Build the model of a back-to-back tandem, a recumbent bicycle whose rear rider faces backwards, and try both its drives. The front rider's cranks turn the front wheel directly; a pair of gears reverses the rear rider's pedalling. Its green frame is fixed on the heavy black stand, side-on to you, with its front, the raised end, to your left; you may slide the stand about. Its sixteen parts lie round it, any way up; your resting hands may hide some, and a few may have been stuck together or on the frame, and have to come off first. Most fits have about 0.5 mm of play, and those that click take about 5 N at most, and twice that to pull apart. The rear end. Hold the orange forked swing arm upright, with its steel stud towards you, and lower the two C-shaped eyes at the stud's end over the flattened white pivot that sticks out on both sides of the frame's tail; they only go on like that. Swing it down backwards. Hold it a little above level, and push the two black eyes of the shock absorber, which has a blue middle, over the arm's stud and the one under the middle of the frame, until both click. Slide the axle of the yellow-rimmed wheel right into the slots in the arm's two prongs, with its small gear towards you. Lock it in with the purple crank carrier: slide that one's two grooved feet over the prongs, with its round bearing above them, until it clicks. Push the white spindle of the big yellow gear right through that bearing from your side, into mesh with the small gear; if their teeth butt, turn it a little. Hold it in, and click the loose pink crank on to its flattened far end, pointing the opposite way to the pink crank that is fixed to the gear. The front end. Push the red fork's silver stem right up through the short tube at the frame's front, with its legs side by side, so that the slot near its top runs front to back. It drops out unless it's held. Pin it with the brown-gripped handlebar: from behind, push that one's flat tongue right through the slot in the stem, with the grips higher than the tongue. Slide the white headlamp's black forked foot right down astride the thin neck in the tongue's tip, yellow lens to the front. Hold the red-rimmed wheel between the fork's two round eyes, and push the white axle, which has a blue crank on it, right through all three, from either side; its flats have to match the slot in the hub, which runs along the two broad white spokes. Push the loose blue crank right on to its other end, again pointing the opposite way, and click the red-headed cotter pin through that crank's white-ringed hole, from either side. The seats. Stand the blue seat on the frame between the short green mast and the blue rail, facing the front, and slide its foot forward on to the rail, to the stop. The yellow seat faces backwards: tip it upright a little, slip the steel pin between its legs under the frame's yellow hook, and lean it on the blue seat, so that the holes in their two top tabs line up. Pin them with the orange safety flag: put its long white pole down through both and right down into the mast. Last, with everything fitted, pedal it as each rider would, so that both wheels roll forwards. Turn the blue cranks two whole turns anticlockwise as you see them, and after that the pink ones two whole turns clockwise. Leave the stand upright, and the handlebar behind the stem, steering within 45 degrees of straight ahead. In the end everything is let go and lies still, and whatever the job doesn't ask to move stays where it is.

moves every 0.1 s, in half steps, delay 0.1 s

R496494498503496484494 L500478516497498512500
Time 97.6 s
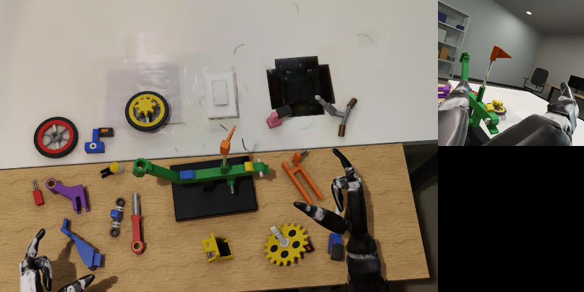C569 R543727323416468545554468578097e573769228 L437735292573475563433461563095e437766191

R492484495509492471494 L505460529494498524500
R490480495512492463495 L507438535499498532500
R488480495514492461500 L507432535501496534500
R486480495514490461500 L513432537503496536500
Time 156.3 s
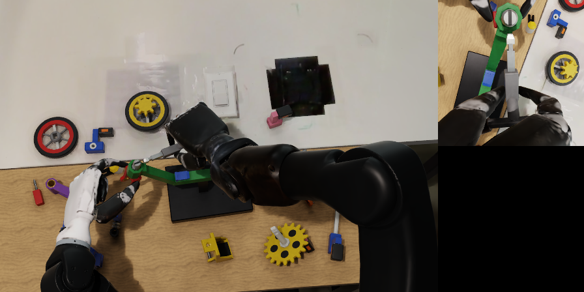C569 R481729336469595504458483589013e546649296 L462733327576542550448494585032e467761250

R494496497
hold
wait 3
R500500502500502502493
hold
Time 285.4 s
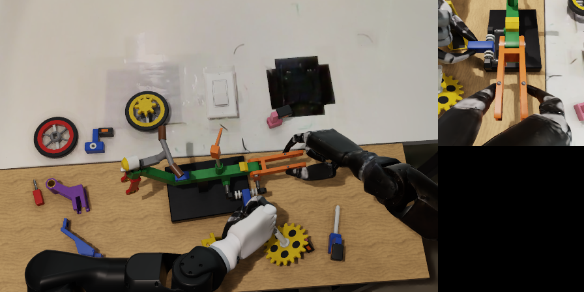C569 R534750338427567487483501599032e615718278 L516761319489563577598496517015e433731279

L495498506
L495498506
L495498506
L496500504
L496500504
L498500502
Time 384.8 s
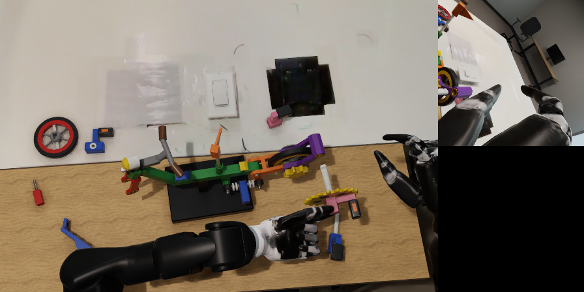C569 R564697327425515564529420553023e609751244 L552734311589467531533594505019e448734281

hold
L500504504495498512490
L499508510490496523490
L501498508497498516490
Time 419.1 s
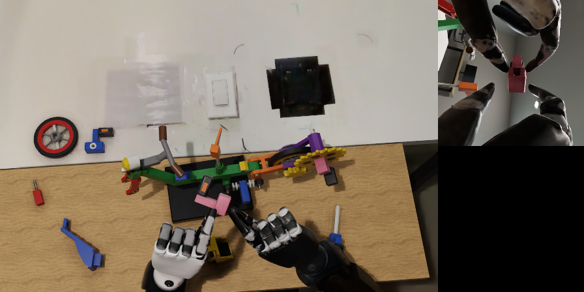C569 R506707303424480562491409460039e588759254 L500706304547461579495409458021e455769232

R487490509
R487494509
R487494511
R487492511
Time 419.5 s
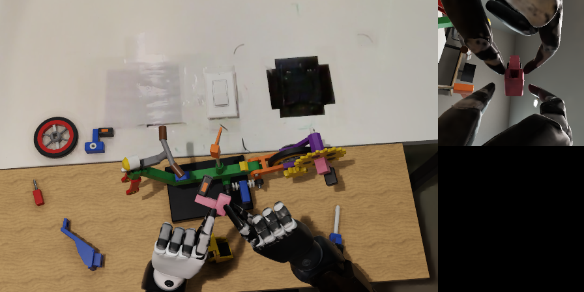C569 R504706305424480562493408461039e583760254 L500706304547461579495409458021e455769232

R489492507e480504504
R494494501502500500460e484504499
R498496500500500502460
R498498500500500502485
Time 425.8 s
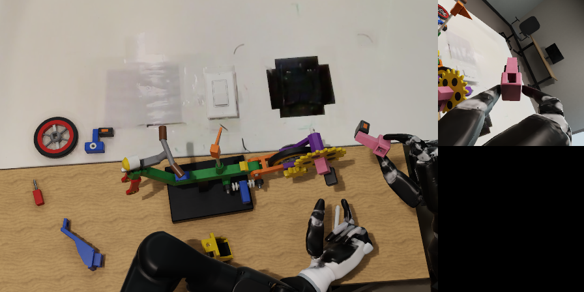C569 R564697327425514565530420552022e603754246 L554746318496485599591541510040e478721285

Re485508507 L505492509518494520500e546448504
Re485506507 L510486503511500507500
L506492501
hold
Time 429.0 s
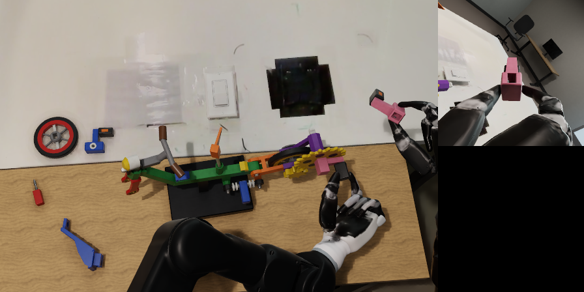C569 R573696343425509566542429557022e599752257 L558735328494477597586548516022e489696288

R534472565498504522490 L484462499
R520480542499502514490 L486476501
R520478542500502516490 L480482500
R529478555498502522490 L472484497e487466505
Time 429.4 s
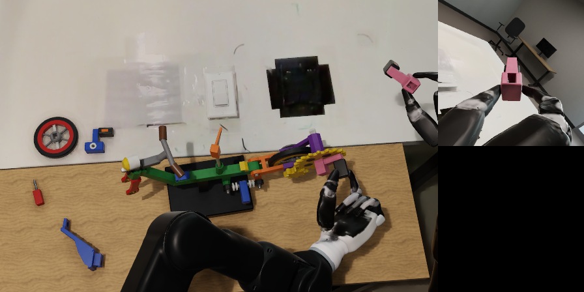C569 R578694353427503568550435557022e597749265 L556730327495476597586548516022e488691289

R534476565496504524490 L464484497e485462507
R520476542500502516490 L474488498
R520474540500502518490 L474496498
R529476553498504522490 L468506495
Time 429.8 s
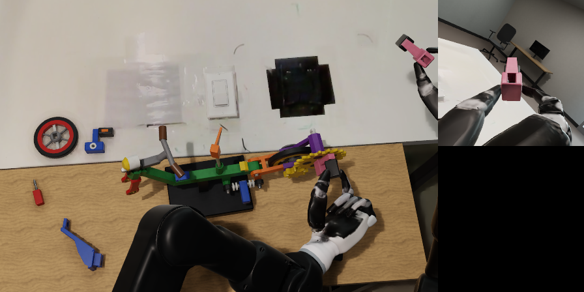C569 R584691364428494570560444557022e594744273 L550727326495476597586548517022e485686290

R534474563498504526490 L462510494
R518476540500502518490 L474508498
R518474540500502520490 L488504501
R527476553498504526490 L496502500
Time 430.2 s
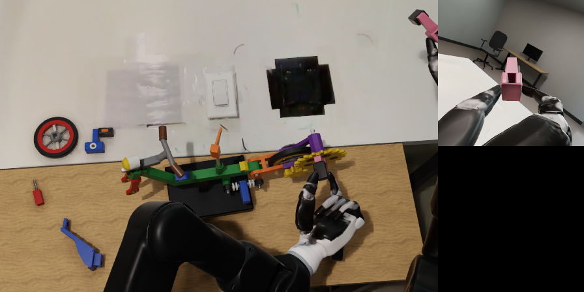C569 R589688373431487572568454557022e592740279 L546728326495475597586548517022e483685291

R529476555498506526490 L496502500
R527470555499506528490 L496502502
R531470559499506534490 L496502502
R520474546500504526490 Le504492498
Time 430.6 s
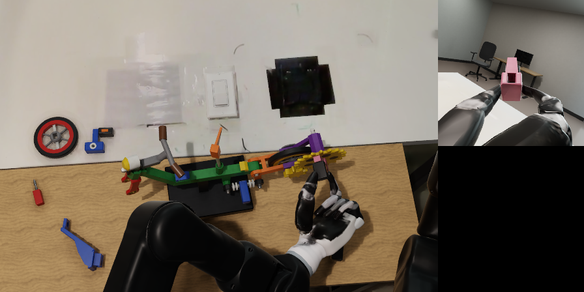C569 R596686384438477575578469554022e588733287 L546728326495475597586548517022e482685291

R518472546499506528490 Le504492498
R525476553499508534490
R525478557496508540490
R519476552498510540490
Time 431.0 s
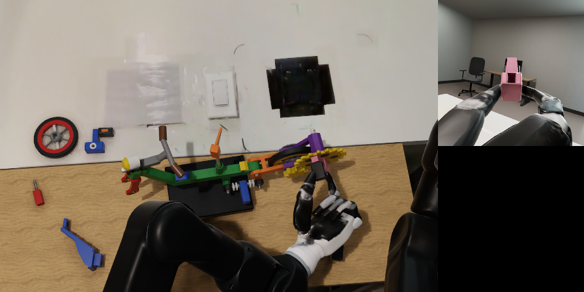C569 R603684395451466580586491549022e583723295 L545728326495475597586548517022e482685291

R516478546498510540490
R510482541498508540490
R507486533498508538490
R505488529498508538490
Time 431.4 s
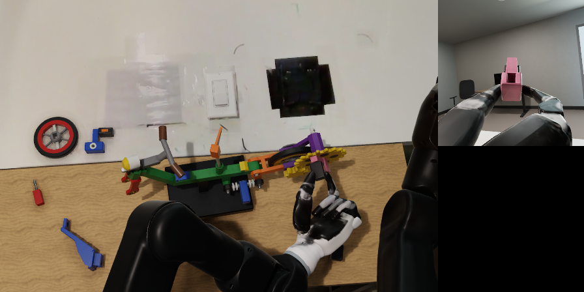C569 R607683403468457584589516542022e578712301 L545728326494476597586548517022e482685291

R502492524498508540490
R500496522498508540490
R494496518498508540490
R493496513498506540490
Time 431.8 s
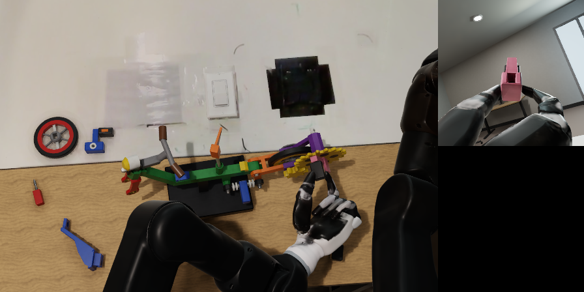C569 R609685407487453587584541535022e574703304 L545728326494476597586548517022e482685291

R489496511500506540490
R489500509500506540490
R485502507500506540490
R488498503500506538490
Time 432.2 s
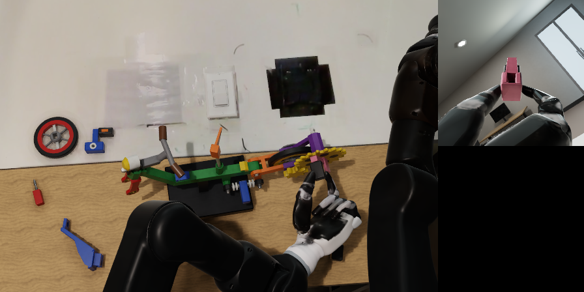C569 R608686408503452588573561531022e571697305 L545728326494476597586548517022e482685291

R486500503502506538490
R486502501502506540490
R484506499500506540490e482480502
R484504497500506538490
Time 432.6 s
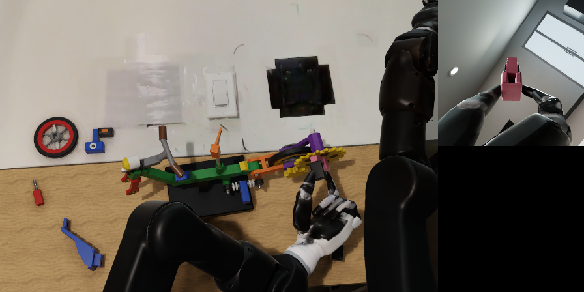C569 R605689408523456587552581527022e567691306 L545728326494476597586548517022e482685291

R482506494500506538490
R485508493500508540490
R481512490500508540490
R479514490498508538490
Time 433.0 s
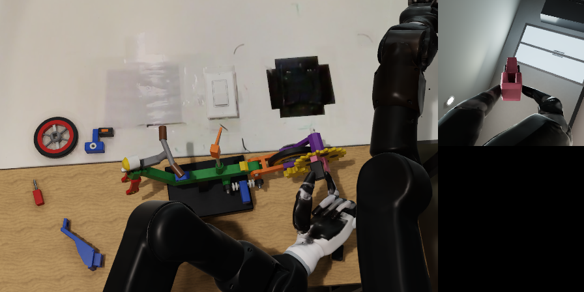C569 R603691407537463585533591525022e564689307 L545728326494476597586548517022e482685291

R475520490496508538490
R473522487496508538490
R471522485496508538490
R469528483494508540490
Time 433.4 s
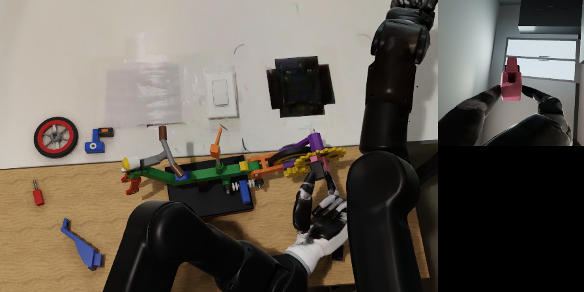C569 R599697404552480583505598520022e558687307 L545728326494476597586548517022e482685291

R464532481492508539490
R462532478492508537490
R456536476490508537490
R452540473488508537490
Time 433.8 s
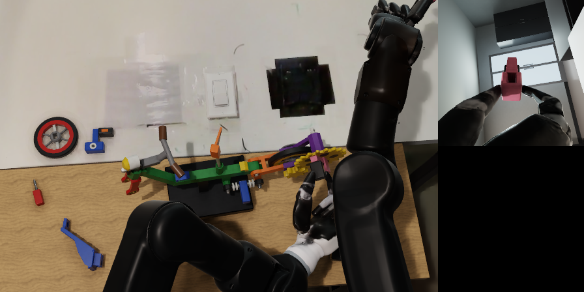C569 R592705399560501580480597514022e553687306 L545728326494476597586548517022e482685291

R446540471489508535490
R445540469487506533490
R460526480492504521490
R460524480492504521490
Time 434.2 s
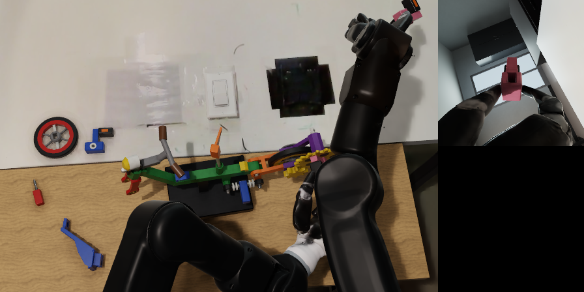C569 R584712394562519576462592508022e547686305 L545728326494476597586548517022e482685291

R452530471487504527490
R458524474490504523490
R446518475492502523490
R445522467488502523490
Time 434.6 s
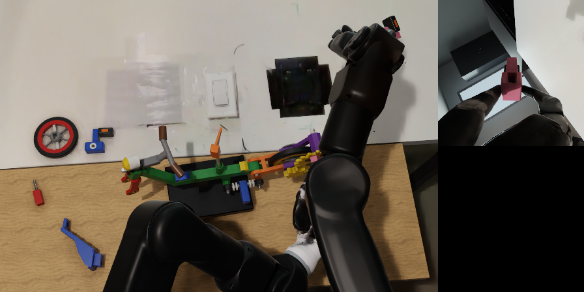C569 R576719388561536571447585503022e541682304 L545728326494476597586548517022e482685291

R445522469488502525490
R441518468488502523490
R443518463488502523490
R443520463486502523490
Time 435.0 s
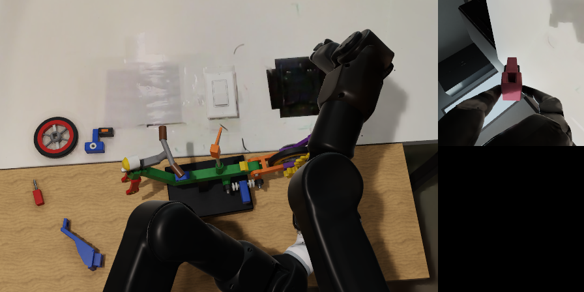C569 R567725381557550566436577496022e536677302 L545728326494476597586548517022e482685291

R443518461486502521490
R444516457486504521490
R446516453484504521490
R465508471491502513490
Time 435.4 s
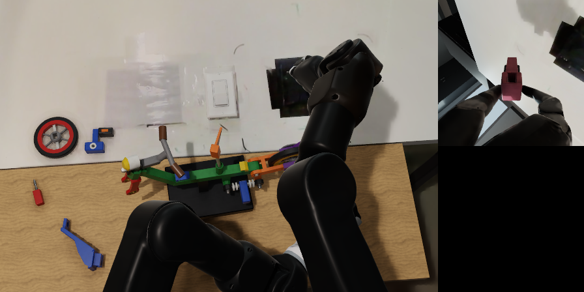C569 R555730372549566557425565489022e532670300 L545728326494476597586548517022e482685291

R468504473491502511490
R467510467489502513490e499472492
R465510467489502513490
R472504473491502511490
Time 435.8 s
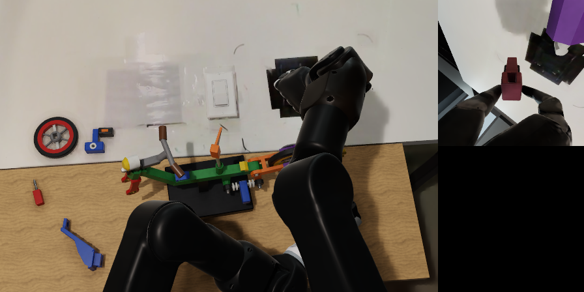C569 R547733365543575551419557484022e530666298 L545728326494476597586548517022e482685291

R482502480493502507490
R486504483495502506490e508476497
R488504483495502506490e514474497
R489498487495502506490
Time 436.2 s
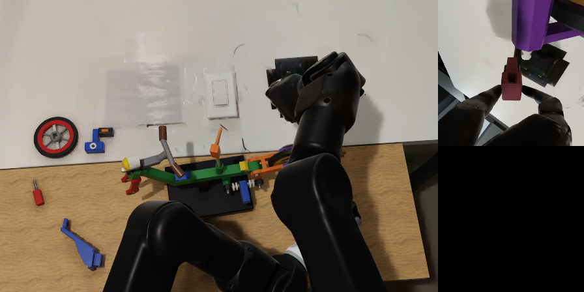C569 R543735361540578548417553482022e530663297 L545728326494476597586548517022e482685291

R495496491498502504490
R495500489498502504490
R493502487496502504490
R491502489e508488499
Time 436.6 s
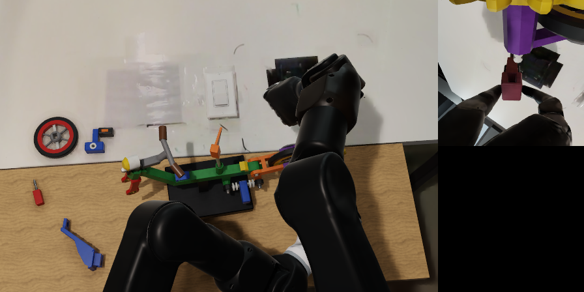C569 R543734359540579546416552483022e531661296 L545728326494476597586548517022e482685291

R494502495e510490501
hold
R506496501
R506498501
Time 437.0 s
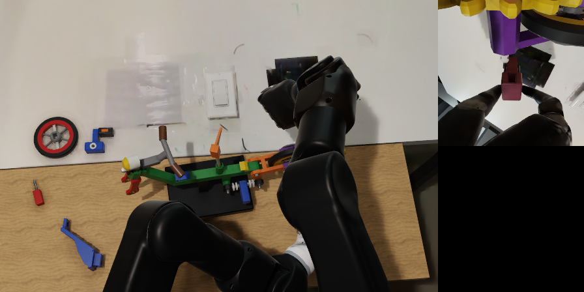C569 R541735358538581545416550482022e531660296 L545728326494476597586548517022e482685291

R504498500
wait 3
R507502495492500497490
R511502491484500495490
R508504497484500495490
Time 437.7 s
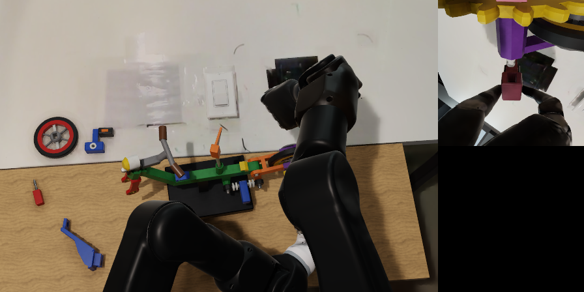C569 R542734357541582541417552480022e532660297 L545728326494476597586548517022e482685291

R507508495490500497490
R505510488494500497490
R499506488
R497504494
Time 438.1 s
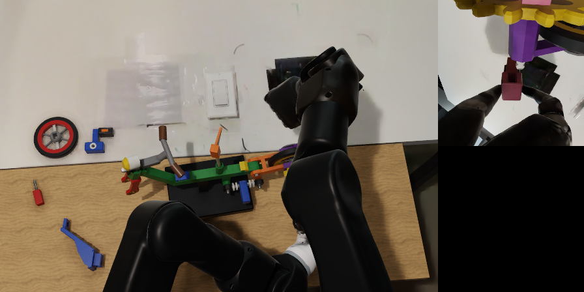C569 R545734356543582537418553479022e533661297 L545728326494476597586548517022e482685291

R496502498
R496502500
R496504498
R496504498
R496502500
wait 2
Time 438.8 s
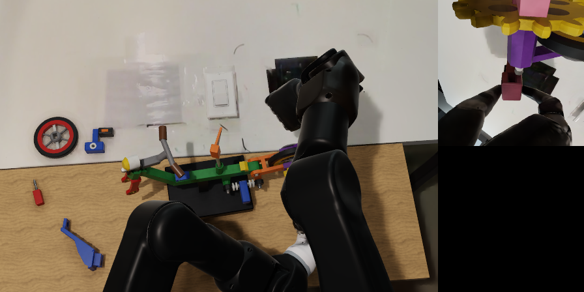C569 R545735356543582537418553479022e533661297 L545728326494476597586548517022e482685291

hold
R496504498
R490506495498500502490
R492504497
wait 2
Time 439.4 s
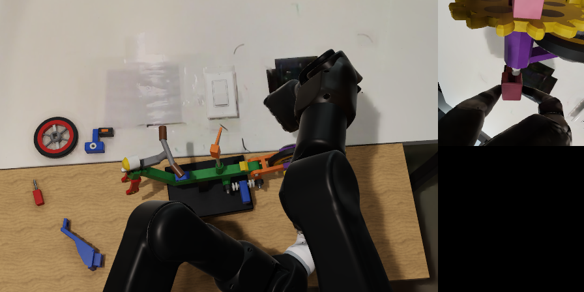C569 R544735355543583537418553478022e532661297 L545728326494476597586548517022e482685291

hold
R498500496502502500490
R499500494
R498500496
R496496502
R498496504
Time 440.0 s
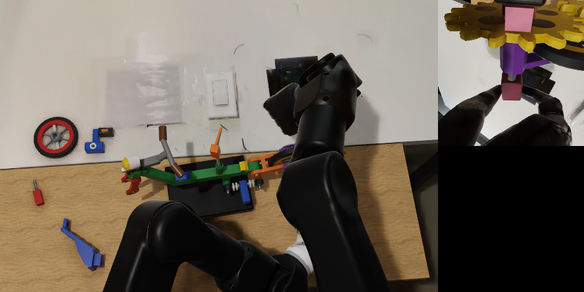C569 R544736354543583535417552479022e531661297 L545728326494476597586548517022e482685291

R498498504
hold
hold
R500496502502500498490
R500496502
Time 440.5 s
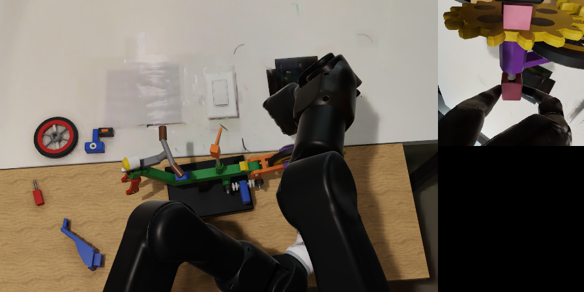C569 R544736354543583536417552479022e531661297 L545728326494476597586548517022e482685291

hold
hold
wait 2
R504500496
R505498494502502500490
